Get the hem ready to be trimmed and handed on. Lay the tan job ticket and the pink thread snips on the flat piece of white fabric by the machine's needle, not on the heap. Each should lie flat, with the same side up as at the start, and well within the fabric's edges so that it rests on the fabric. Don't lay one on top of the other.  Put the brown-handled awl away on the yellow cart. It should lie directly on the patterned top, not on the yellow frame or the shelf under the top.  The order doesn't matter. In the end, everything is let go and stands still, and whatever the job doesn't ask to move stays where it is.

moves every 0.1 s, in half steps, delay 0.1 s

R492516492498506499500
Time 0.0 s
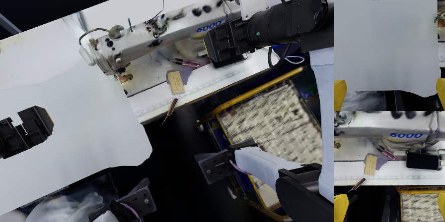C577 R538596315480588544591500541094 L426598264481589540591501541094

R485534485496512500500
R469568467493526501486
R461584455495540502486
R457598449495552502482
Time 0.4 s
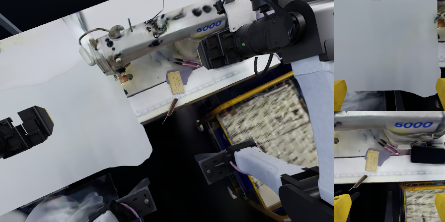C577 R532607309484591538593501537081 L426598264481589540591501541094

R456602455497564503489
R458606462499570502483
R457608464499574502489
R458608462500576504483
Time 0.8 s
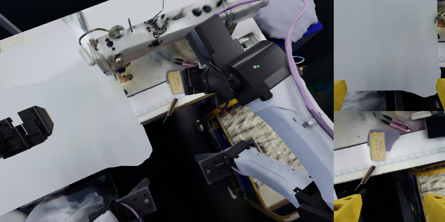C577 R523627298495594534599499516060 L426598264481589540591501541094

R457610464500578504489
R456614461498576504484
R456612461497574503489
R462598468498568504487
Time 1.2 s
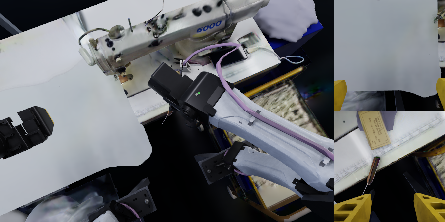C577 R515647289507596529599497486039 L426598264481589540591501541094

R466586472501562503493
R477566488504546502495
R485550500506532502500
R495532511506520501500
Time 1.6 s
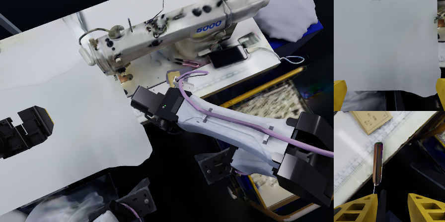C577 R509659286511596525593498464031 L426598264481589540591501541094

R502522512505512498500
R507514509502508494500
R513508506501504494500
R517504501501504492500
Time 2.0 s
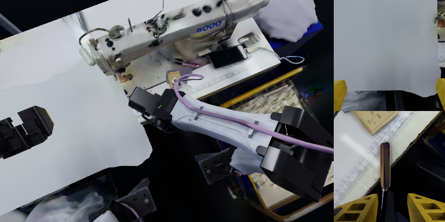C577 R507662287510596526592502460031 L426598264481589540591501541094

R520502500501502492500
R520502498500502491500
R520502498500502491500
R520502500500502491500
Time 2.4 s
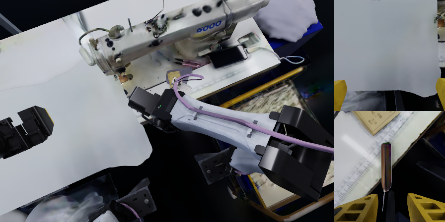C577 R507662287510596526592502460031 L426598264481589540591501541094

R518502499501502492500
R514502497501502494500
R510500498
hold
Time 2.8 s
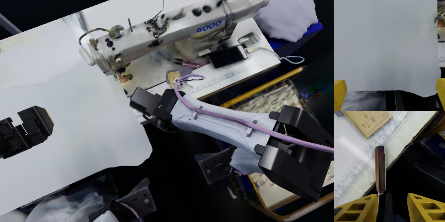C577 R509662287513595527591499459031 L426598264481589540591501541094

hold
hold
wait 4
R496506518
R495514537500502500500
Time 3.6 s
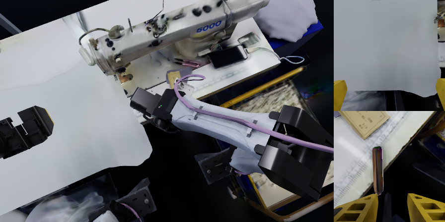C577 R510662287514595527591498459031 L426598264481589540591501541094

R491524555500504500500
R485528565501502503500
R478528556503498508500
R477530542505496509500
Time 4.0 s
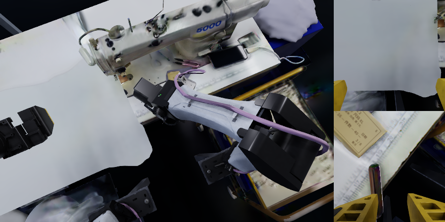C577 R512668294518595524588495454031 L426598264481589540591501541094

R477532527505494509500
R483536519504494506500
R490534513502494505500
R493530512501496503500
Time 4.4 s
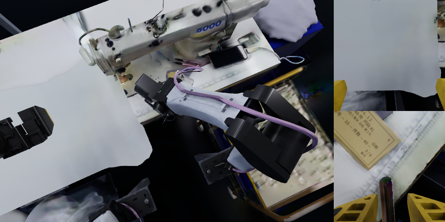C577 R510672297516595525589497455031 L426598264481589540591501541094

R491520511
R490514509
R491508505
R494506504
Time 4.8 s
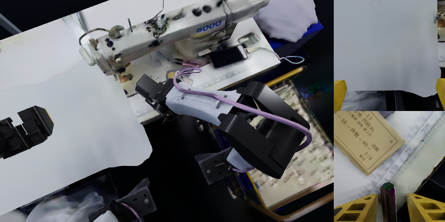C577 R510674298515595526589498455031 L426598264481589540591501541094

R495506502
R495506502
R497506501
R497506501
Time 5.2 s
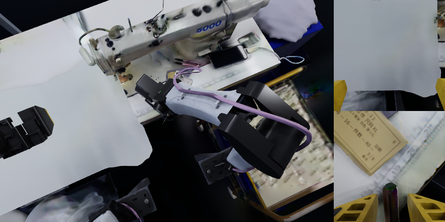C577 R510674298515595526590498456031 L426598264481589540591501541094

R497506501
R498506499
R498506499
R498506499499500502495
R498506499499500502495
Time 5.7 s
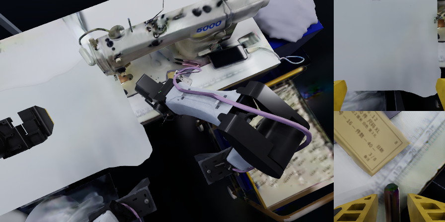C577 R509674299514595527590499456029 L426598264481589540591501541094

R501506498497500501490
R502506496498500499490
R505506493496500498490
R505506493496500500491
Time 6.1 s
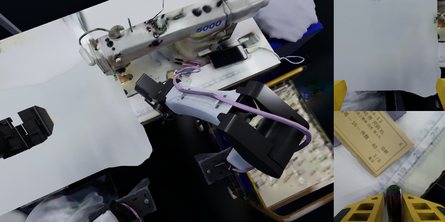C577 R509674299514595528590500456015 L426598264481589540591501541094

R503506493496500500493
R503506493496500500493
R504494491496500500495
R504484491496500500495
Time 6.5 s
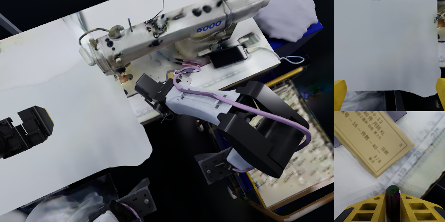C577 R509674299514595528590500457014 L426598264481589540591501541094

R504472491496500500505
R504462491
R503442493
R499424497
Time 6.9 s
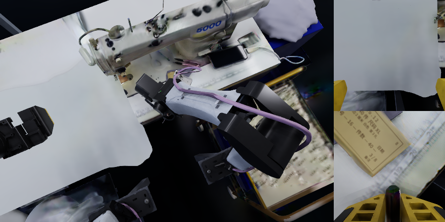C577 R510674298516595525590496457014 L426598264481589540591501541094

R492418503
R491424505504500506500
R497444501
R498458499
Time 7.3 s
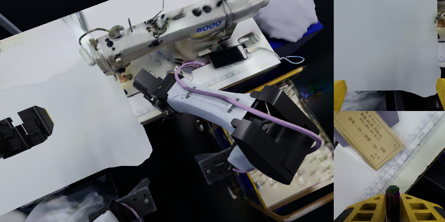C577 R510666298515595526590497456014 L426598264481589540591501541094

R497464501
R494466504504500506500
R491466505504500506500
R489464504504500506500
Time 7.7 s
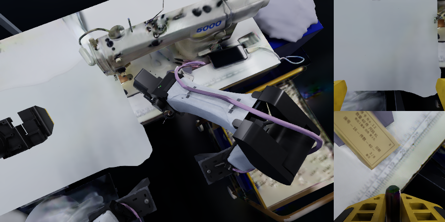C577 R511666298517596524590496457014 L426598264481589540591501541094

R491470505504500506500
R494480504
R500494500
hold
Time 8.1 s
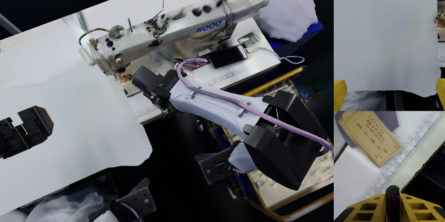C577 R509662298514595526590499457014 L426598264481589540591501541094

hold
hold
hold
R519504502
R541506501
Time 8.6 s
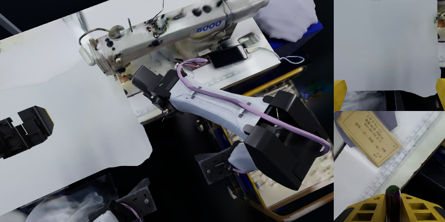C577 R510662298514596526590499456014 L426598264481589540591501541094

R588510499
R622514494
R644518495 L517512507
R645520498500492500500 L530522515498502499500
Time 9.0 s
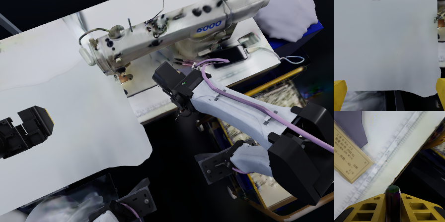C577 R528662298515596525588499452014 L426598264481590540591501541094

R642522499500488500500 L563544530498504499500
R642522501500484500500 L583554540499502502500
R637528501501480498500 L598564549501500503493
R634536502501478498500 L598564556503494503493
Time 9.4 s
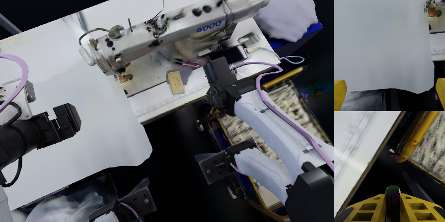C577 R555665297516596523584499446014 L442609269487592536595500532092

R629550504502474501500 L593566562503490503493
R625560509502472501500 L591568566506488502500
R617576516504470500500 L592572569504488502500
R612588523507468499500 L594578569504488502500
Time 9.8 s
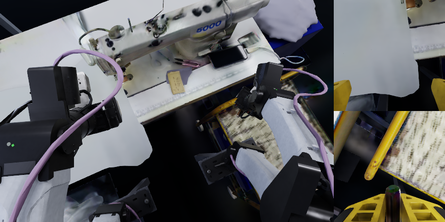C577 R579673294515597519583498445014 L460621277489594533596502528085

R606600527512470498500 L596578570504490502494
R605604530517474496500 L598576571504490500494
R599612534518476493500 L600576572504492500494
R599614539519480491500 L602578571504492500500
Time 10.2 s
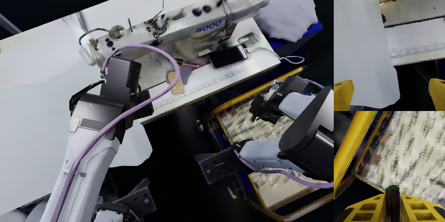C577 R594692292508598516586501449014 L478635286490595530597502526078

R602614547521482487500 L605576570504494500495
R606614546523486486500 L608570573505494498500
R596606540521488487500 L608564578508496497495
R583598530518488488500 L606562577506496496500
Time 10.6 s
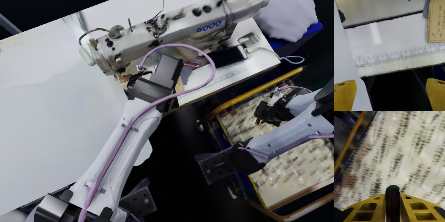C577 R609713294509598519588501452014 L497650295490596527597503524072

R559576524515488491500 L591556566505496498500
R538562519511490494500 L578550556504498500500
R514550513508492497500 L548542545
R499546508506494501500 L527536538
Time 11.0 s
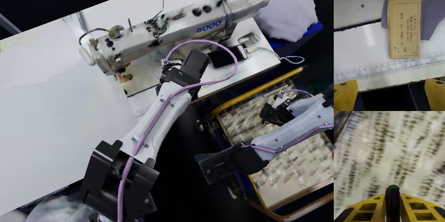C577 R619723297513596523589499454014 L511660303493596527597501523071

R488540503506496502500 L506528531
R487534501506496502500 L499522523
R487524501506498502500 L496510518
R488516502506498502500 L494504515
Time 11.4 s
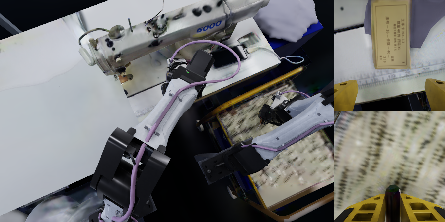C577 R619728298513596524589499455014 L513664305493596528597501523071

R487512501506498502500 L493502512
R487512501505498504500 L493502512
R483512499 L491504511
R484512497 L492504509
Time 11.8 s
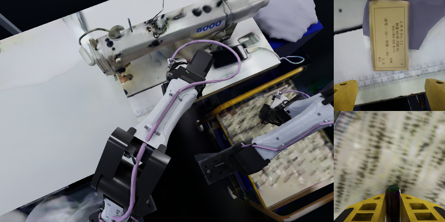C577 R619728298513596525590499455014 L513664306493596528597500523071

R482512496 L492504508
R486508496 L491502505
R491504496 L494500504
R494500498 L496500500
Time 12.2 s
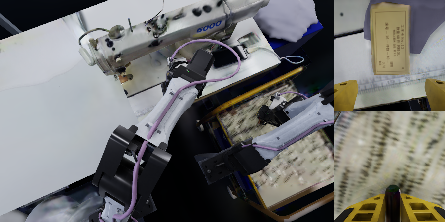C577 R617729298511596526590502456014 L513665307491595529597502523071

hold
hold
hold
hold
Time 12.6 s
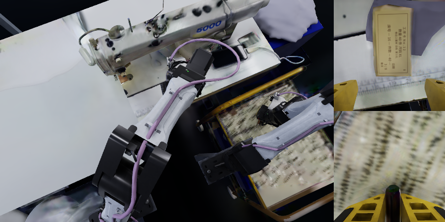C577 R617729298511596526590502456014 L512664307491595529597502524071

hold
R500500500498500499524 L499518506496502498500
R500500500498500499524 L500536515
R500500500498500499515 L498548519
L501548518
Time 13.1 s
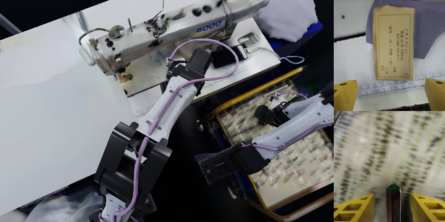C577 R617729298511596526590502456037 L511669309490596527597503525071

R501484498 L507534514500506496500
R501468498 L510522511502506494500
R498442499501498498500 L510512507501506494495
R505416504504498495500 L508510501500506496495
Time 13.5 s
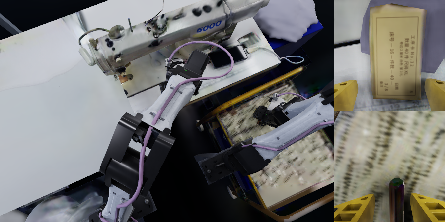C577 R615727296509597525590503456037 L511673311490595528597502525069

R490388509515490496505 L505510498499504497490
R469372506520482498505 L504510495499504497490
R444362504528474501508 L504510495497504497490
R434358506531470503505 L502510494496504498490
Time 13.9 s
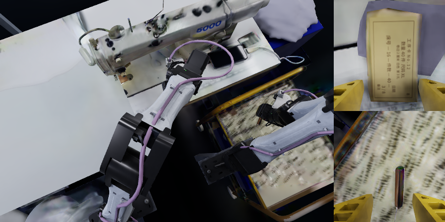C577 R611709296510594532592504462044 L512673311491595529597502525055

R428358515533468504507 L502510494496504498490
R421360522533466505505 L501508494498504499490
R411366529531464509507 L501498494498502499490
R401372533530464511505 L499486493496502498495
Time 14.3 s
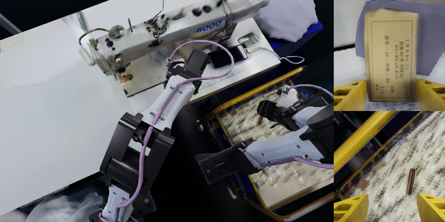C577 R603685299507587549597506476053 L512673311492595529597501524050

R390378537527464514507 L500474491496502500495
R386384537526466516505 L500462489496502500495
R398402530521470518505 L505444483498500499505
R413414525517476516500 L510426478
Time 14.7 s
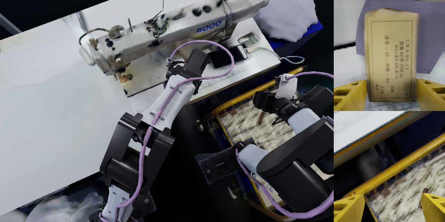C577 R589666306496578562600508496061 L512672310491596527597502523050

R438434521513484515500 L511420479
R458440521513490510500 L513414484
R478456516509494508500 L516426494506500496500
R487468514508498506500 L516440498506500496500
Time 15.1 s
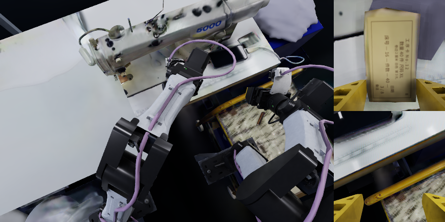C577 R581660307488576564599513503062 L511667307490596525597504523050

R494472513507498503500 L513452499506498496500
R496474514508498501500 L512456498506498496500
R498474514508498501500 L511458500506498496500
R500474515509498500500 L513456501509498495500
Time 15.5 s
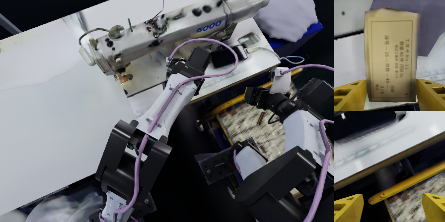C577 R580660307487576564599515503062 L511666307490597524597504523050

R501476513509498500500 L512460503509498495500
R500482509505498498500 L509468504506498496500
R499492506 L503484503
hold
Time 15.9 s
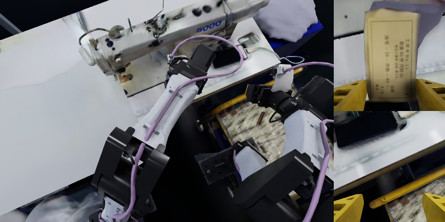C577 R580656309487573567599514504062 L513660308493596528597501524050

L495510496
L497510497
L496510498
L496508498
L496508498
L498508499
L498508499
L498508499
L499508497
L499508497
L499508497
L498508499
L498508499
L499508497
L499506497
